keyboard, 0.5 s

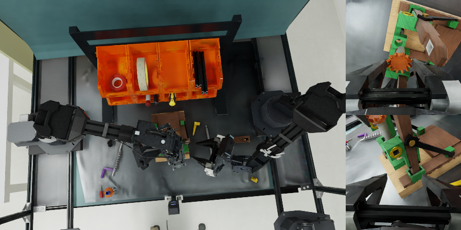R 92 925 68, -87 41 27, 39 24 89, 54. L -6 861 72, 2 100 0, -37 1 93, 39. Camera 1043, 0 98 22, 100 0 0

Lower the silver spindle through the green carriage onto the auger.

R> a6 r4 s19 i12 q4 j9 z2 L> r2 x39
